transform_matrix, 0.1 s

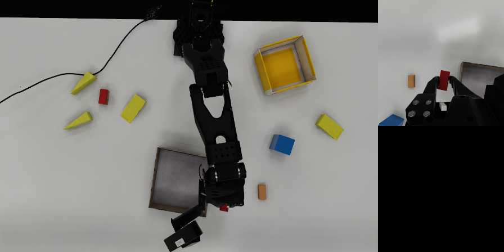R 311 90 96, 47 13 -87, 10 -99 -9, 15. Camera 184 -2 738, -2 0 -100, -11 99 1
matrix: 0.875 0.105 0.472 0.311 0.047 -0.990 0.132 0.090 0.482 -0.093 -0.871 0.096; gripper: 0.015

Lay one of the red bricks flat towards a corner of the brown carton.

matrix: 0.898 -0.026 0.440 0.312 -0.056 -0.997 0.055 0.033 0.437 -0.074 -0.896 0.105; gripper: 0.000
